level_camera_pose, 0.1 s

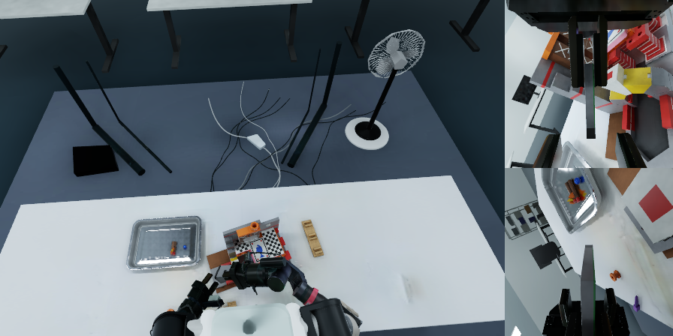R -125 1256 337, -88 46 10, 38 83 -42, 8. L -187 1274 323, 50 20 84, 37 83 -42, 46. Camera 1426, -1 82 57, 100 2 0
R469814334412546510538583458008 L453819331550520584537583458046

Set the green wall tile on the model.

R469814334412546510538583458000 L453818331550520584537583458044
